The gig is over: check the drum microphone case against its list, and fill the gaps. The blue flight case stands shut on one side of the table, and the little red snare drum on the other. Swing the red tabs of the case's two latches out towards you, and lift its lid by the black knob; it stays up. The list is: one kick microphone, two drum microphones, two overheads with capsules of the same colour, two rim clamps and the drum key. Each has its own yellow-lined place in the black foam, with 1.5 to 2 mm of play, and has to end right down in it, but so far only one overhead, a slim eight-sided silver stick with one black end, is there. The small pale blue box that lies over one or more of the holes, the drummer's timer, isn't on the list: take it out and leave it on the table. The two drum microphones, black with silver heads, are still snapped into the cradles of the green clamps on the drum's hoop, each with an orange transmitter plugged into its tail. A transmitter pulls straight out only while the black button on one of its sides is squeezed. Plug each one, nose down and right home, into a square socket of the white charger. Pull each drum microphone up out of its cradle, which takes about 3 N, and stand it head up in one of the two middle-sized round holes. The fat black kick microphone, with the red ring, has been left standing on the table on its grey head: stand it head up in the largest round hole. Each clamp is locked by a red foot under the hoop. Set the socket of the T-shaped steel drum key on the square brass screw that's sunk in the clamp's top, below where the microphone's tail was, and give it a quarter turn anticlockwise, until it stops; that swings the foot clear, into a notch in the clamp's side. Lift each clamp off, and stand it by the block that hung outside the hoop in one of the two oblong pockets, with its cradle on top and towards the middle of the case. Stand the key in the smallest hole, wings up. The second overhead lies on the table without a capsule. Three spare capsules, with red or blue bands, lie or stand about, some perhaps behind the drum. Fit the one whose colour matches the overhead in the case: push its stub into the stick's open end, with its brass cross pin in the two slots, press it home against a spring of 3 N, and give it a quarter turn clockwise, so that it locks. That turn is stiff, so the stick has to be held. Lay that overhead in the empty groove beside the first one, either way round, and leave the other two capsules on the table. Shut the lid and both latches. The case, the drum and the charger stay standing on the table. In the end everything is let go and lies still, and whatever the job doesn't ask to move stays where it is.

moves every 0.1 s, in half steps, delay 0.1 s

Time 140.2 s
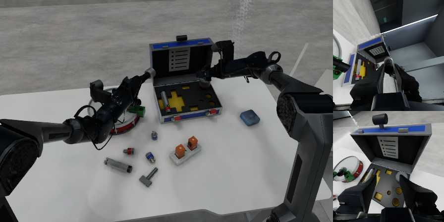C549 R537644423442560555580528553057 L481625391547502588522403490023

R447470462466516538500 L521502501504508499490
R447470462464514538500 L508508500
R447470462464514536500 L506510500
R449472462464512536500 L506510500
R449472462462512537500 L504512501
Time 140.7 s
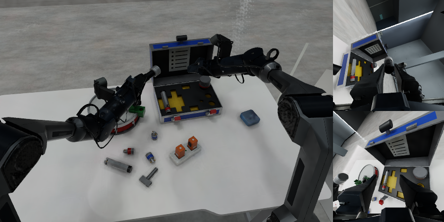C549 R527636416434556549574557535057 L484624391550499586521403486023

R449472462461512535500 L504508501
R447474462459512535500 L502504501
R447472462459510533500
R446472460459510533500
R449472462458508531500
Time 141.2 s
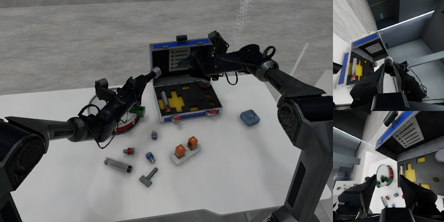C549 R517630409426552542561579510057 L485625392551499586521403487023

R449472463460508531500
R464482474472506522500
R467482477474504519500
R467486477473504517500
R467486477471504518500
